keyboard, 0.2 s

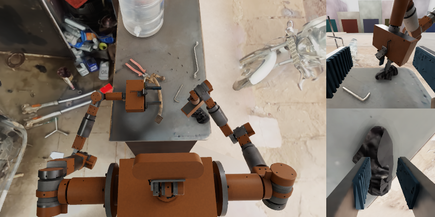R 197 1176 440, 19 97 17, 72 -26 64, 30. L -13 1035 450, 100 0 2, 2 0 -100, 70. Camera 1246, 1 94 35, 100 -1 0

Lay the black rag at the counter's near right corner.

R> a7 f2 s6 i5 l5 x16 L> x1
